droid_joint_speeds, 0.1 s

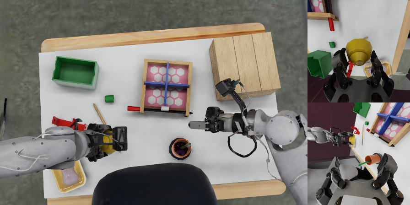R joints -94 -51 87 -107 1 -10 66, 321 -143 204, 21 87 -46, 28 -50 -82, 117. L joints 3 -42 38 -111 47 -7 -27, 288 138 100, 12 -35 -93, -99 5 -14, 71. Camera 186 -9 1345, 17 -1 -99, -8 -100 0

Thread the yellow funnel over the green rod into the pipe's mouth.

[0.34, -0.32, -0.27, 0.35, 0.16, -0.17, 0.05, 0.03, 0.15, 0.29, -0.04, 0.00, 0.30, 0.21, 0.81, 0.53]
